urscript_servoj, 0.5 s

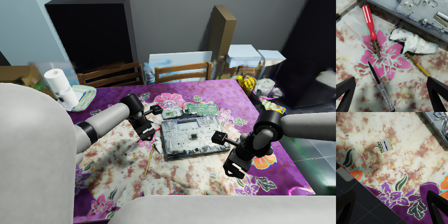R joints -53 56 -85 -112 57 51 4, 349 -177 129, 7 8 -99, 81 -59 0, 89. L joints -25 34 -40 -94 -5 60 -46, 523 165 89, 12 -18 -98, -82 -57 0, 90. Torso joints 720. Base. Camera 66 58 695, 69 0 -72, 0 -100 0
servoj([-0.9292, 0.9813, -1.4841, -1.9463, 0.9889, 0.8986, 0.0759]) # right
rq_move(2) # right
servoj([-0.4438, 0.5887, -0.7023, -1.6365, -0.0845, 1.0538, -0.7967]) # left
rq_move(1) # left
set_torso([0.720])
set_base([0.000, 0.000, 0.0000])

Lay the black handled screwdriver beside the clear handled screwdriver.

rq_move(2) # left
set_base([0.025, -0.002, 0.0000])
